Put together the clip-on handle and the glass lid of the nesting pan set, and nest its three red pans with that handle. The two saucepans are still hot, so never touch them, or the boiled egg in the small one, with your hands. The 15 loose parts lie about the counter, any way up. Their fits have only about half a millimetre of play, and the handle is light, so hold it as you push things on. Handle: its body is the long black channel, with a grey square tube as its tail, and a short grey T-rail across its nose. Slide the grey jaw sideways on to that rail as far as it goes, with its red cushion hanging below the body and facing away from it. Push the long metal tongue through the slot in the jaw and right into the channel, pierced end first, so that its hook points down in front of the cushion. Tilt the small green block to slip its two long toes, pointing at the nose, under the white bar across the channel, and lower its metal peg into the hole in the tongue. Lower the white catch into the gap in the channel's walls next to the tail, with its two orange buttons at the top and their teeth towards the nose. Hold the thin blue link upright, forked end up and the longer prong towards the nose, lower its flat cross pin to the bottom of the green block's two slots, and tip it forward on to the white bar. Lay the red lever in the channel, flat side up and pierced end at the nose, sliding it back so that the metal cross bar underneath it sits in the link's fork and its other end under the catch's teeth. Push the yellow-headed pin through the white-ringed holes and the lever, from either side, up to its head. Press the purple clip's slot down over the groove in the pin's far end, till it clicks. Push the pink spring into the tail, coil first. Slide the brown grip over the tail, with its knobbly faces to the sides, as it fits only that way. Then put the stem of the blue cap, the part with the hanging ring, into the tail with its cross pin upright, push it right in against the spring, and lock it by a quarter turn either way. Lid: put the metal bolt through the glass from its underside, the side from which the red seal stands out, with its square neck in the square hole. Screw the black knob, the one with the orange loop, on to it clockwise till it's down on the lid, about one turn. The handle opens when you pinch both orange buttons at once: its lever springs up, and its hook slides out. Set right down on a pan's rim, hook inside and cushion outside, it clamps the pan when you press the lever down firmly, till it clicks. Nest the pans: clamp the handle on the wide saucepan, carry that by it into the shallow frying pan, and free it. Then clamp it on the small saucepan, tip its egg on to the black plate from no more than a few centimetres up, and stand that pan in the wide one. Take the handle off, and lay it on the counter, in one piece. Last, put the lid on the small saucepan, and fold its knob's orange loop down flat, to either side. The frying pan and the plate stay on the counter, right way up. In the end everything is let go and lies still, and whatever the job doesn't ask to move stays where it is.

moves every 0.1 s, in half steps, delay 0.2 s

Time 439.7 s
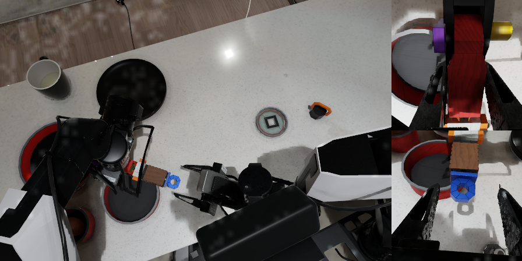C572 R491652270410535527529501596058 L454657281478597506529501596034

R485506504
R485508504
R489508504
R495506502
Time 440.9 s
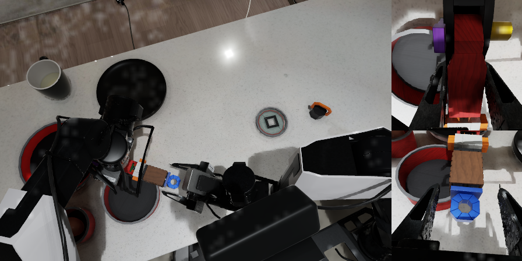C572 R483655272410534528529500596058 L454657281478597506529501596034

R478508505501502503500
R486510502
R488508503
R487504505
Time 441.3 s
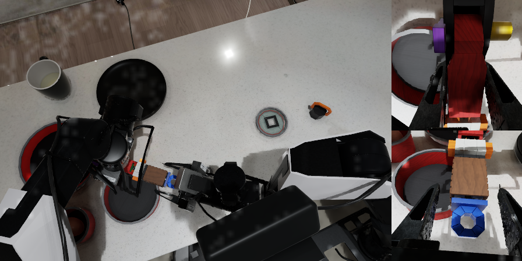C572 R480656272410533528530500596058 L454657281478597506529501596034

R484506506
R488508503
R488508503
R493504501
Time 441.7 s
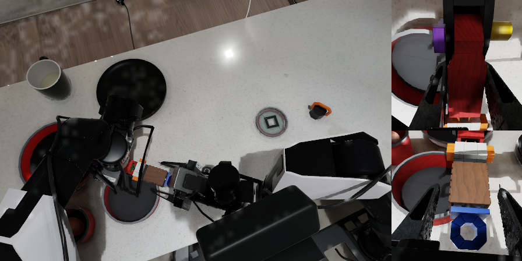C572 R478656273410532529530500595058 L454657281478597506529501596034

R497502501
R500502500500500500460
R498502499500500500460
R498502499500500500460
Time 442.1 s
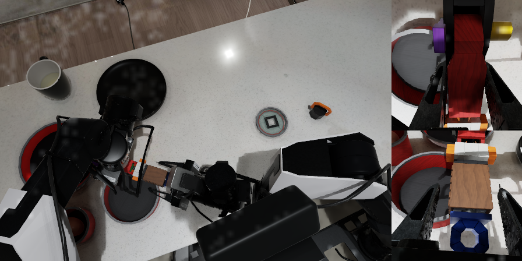C572 R477657273410532529530500595046 L454657281478597506529501596034

R500500500500500500465
R500500500500500500465
R500500500500500500465
hold
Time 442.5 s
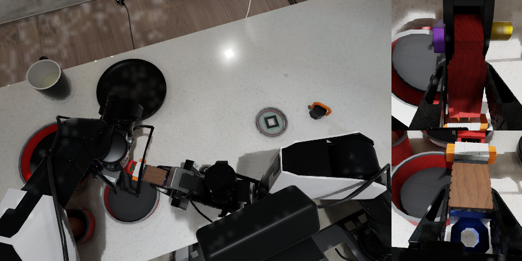C572 R477657273410532529530500595036 L454657281477597506529501596034

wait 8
L500500500500500500527
L500500500500500500527
L500500500500500500523
R497488503 L501504498498500499505
R496480505499500506490 L501506498
R497484503 L500506500
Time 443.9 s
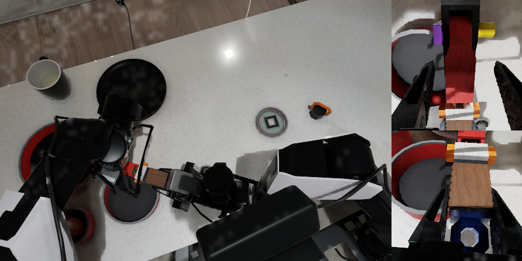C572 R477660273411535528530500596036 L454656281478597507529500596059

R497488503 L500504500
R497494501
hold
L503488499
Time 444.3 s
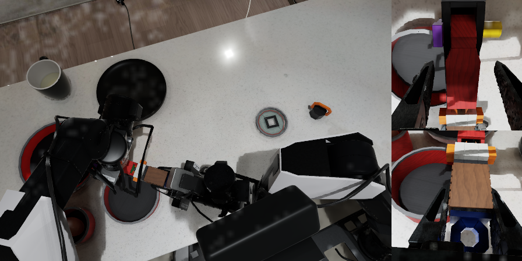C572 R477658273410534528530500596036 L454657281478597506529500596059

L505474498
L504478500
L504490502
hold
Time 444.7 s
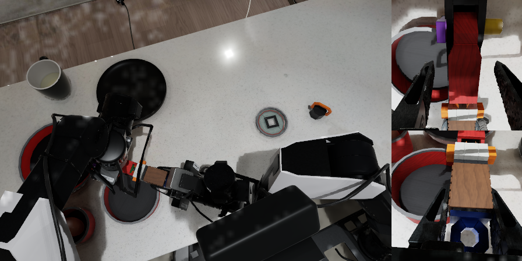C572 R477658273410533528529500596036 L455654280478597506529501596059

hold
R504496500503488497490 L505474498
R507492499506474492490 L512448497
R512488503507470490490 L498438486503494497509
R512484508506470492490 L476440476505488494509
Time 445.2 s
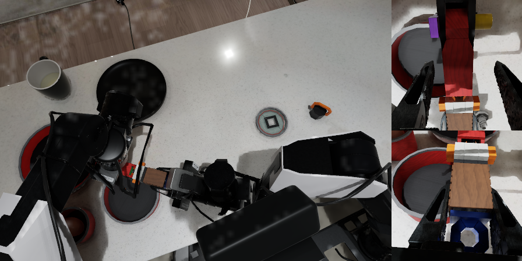C572 R477658272408535519520498598036 L456649279478598505529502596059

R507486508504484495490 L475460478504490495505
R507488508502482496490 L468462473506482492500
R510490502502472495490 L464460462507474485500
R513488501502468495490 L463458459507468484500
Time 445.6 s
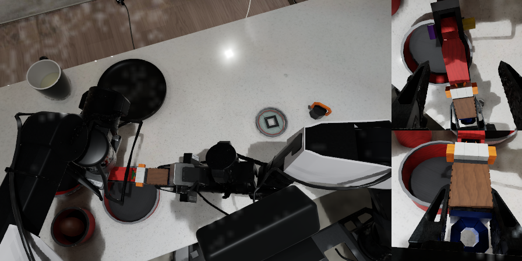C572 R479656272408539504503495600036 L453641275482598506522497598068

R511484509502470496490 L473456464509466484500
R510484507499468497490 L492466468505468485500
R511486505498468499490 L503474473503468484500
R513488506496468500490 L517478477503470484500
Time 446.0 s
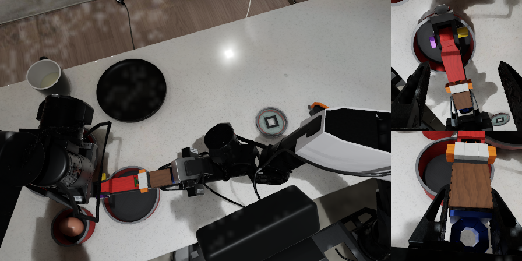C572 R481654271411542482478496597036 L448633268493599508498492600068

R514490504493468501490 L523478478503472484500
R514492504491468505490 L532480482501472483500
R512492503489468506490 L541484486501472483500
R507502503493482501490 L556494492498474484500
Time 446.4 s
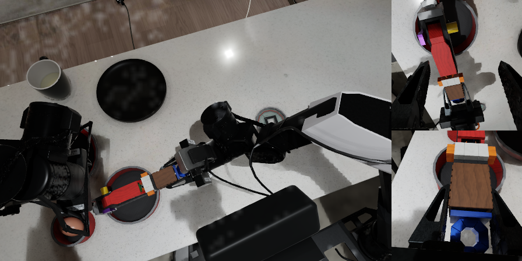C572 R484650271418536457453499588036 L454629264504600509472493596068

R503508503 L563498497498478484500
R502508496 L549500502499486488500
R502508495 L540504505499490493500
R502508495 L535506505498492495500
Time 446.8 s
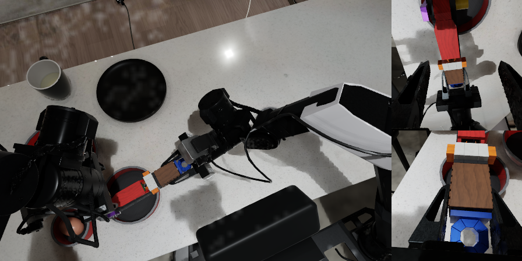C572 R484649273419535453450500586036 L463628263511599509458496590068

R502506496 L534504507501494494500
R502504496 L528502506500496496500
L522502505500496496500
L521504503
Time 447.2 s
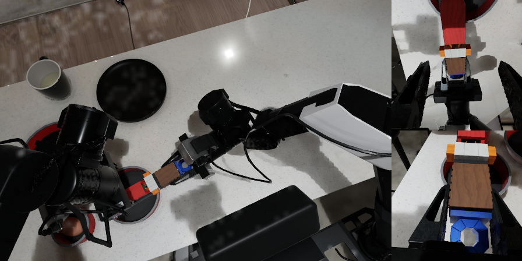C572 R485650272420536452449501586036 L469629264514599509452499588068

L518502504501496498500
L518502504501496498500
L516502503502496496500
L512502503
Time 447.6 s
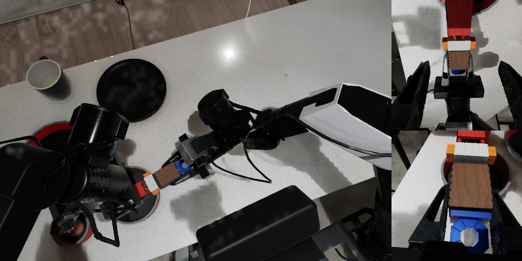C572 R485650272420536452449501586036 L472630265516598509450500586068

L506502501
hold
hold
hold
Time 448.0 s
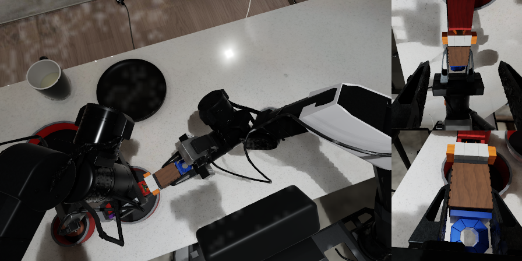C572 R485650272420536452449501586036 L473630265516598510449500586068

hold
L504520502
L505540504498500499500
L505550502
L504548502
L503532499498502499500
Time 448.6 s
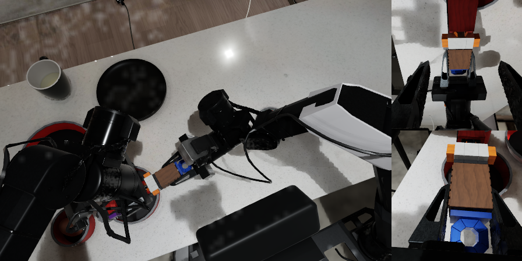C572 R485650272420536452449501586036 L475636266517598510449500586068

L501524498
L501522503
L501524503
L502522501
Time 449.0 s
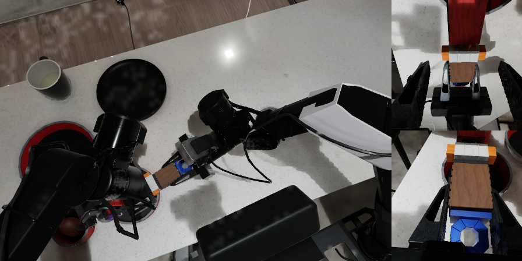C572 R485650272420536452449501586036 L476642266517598509450501586068

L500514500
L500512500
L499512502
L499514502
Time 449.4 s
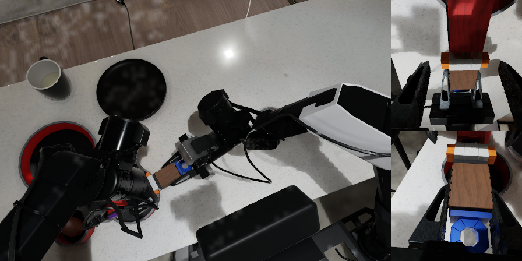C572 R485650272420536452449501586036 L477644267518598510450501586068

L499514502498500499464
L500514500498500499464
L498510499497500501477
L498506499497500501493
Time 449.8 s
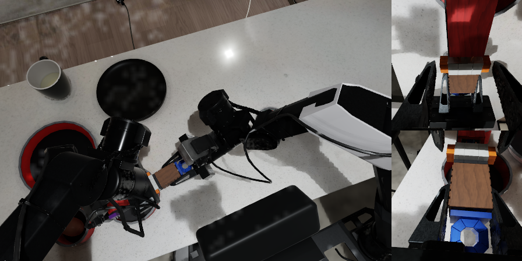C572 R485651272420536452449501586036 L477646267518598509449501586040

R499496502 L497504501498500499493
R499496502 L498506499497502501493
R499496502 L498506499
R497496501 L498506499
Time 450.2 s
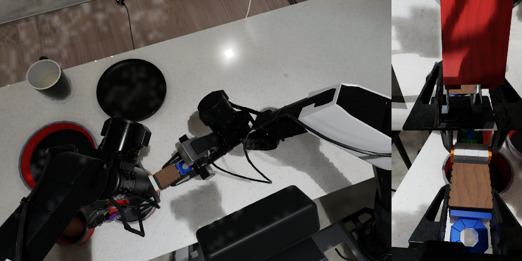C572 R485651272420536452449502586036 L477647267518598509450501586040

R497496501 L498504499
R497496501 L498504499
R497496501
R497496501
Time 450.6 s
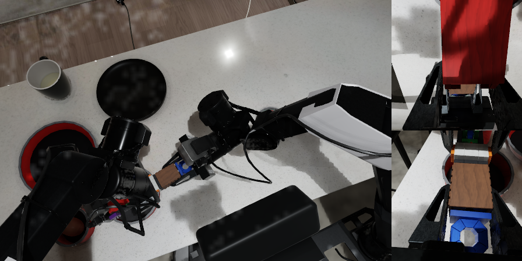C572 R485651272420536452449502586036 L477647267518598509450502587040

R500496500
hold
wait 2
L500502500500500500527
L500502500500500500527
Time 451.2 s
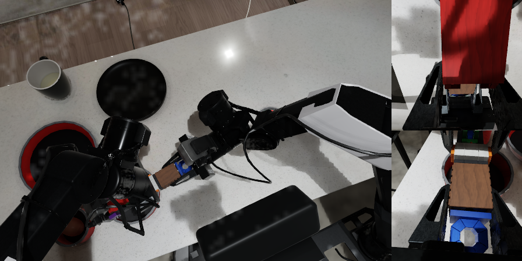C572 R485651272420536452449502586036 L477647267518598509450502587040

L500500500500498500517
R502508501 L499492502
R503514499 L499492502
R501512498 L499492502
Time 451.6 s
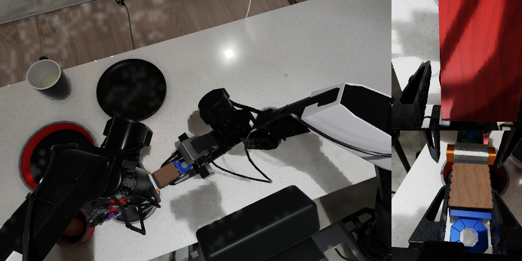C572 R484649272419534452449500586036 L477648267518598507451503587065

R500510500 L501494503
R502506501 L502496501
hold
L500484500
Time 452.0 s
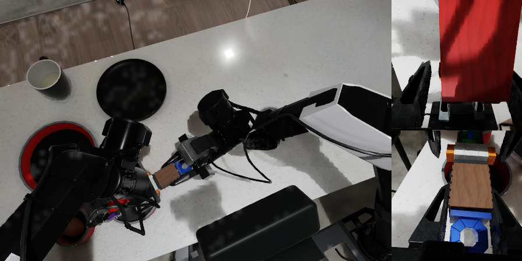C572 R484650272420535452449501586036 L477648267518598507450503587065

L498472499503500499500
L494454499
L491442496
L490434498
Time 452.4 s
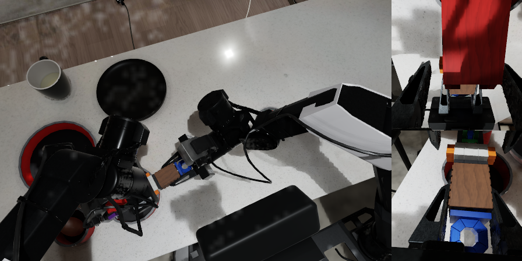C572 R484650272420535452449501586036 L476644266518598507450503587065

L490434498
L496460500
L501486503
L504502502
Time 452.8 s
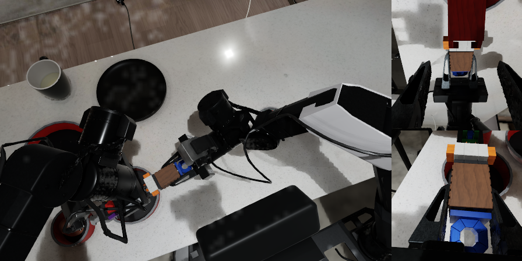C572 R485650272420536452449501586036 L474631266519598510450501586065

L503504499
hold
hold
R526506511500504500490 L502492501502500501500
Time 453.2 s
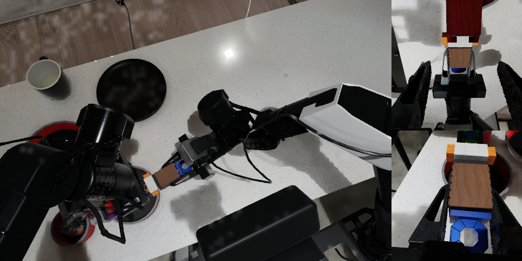C572 R485650272420536452449501586036 L474632265518598509450501586065

R552510526500506500490 L502482501507500499500
R557508530500506500490 L502478501508500497500
R559508531500508500490 L500474500510500498500
R562506532500508504490 L499472502510500498500
R557506525499506502490 L499476502510500498500
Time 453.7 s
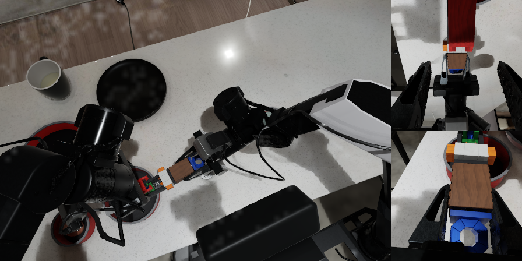C572 R494652277418536455453502588036 L474629265519597512450499586065

R557510530500508500490 L499476502510500498500
R562508532501508503490 L500474500510500498500
R555506529499506502490 L500476500510500498500
R557510530499508502490 L500474500510500498500
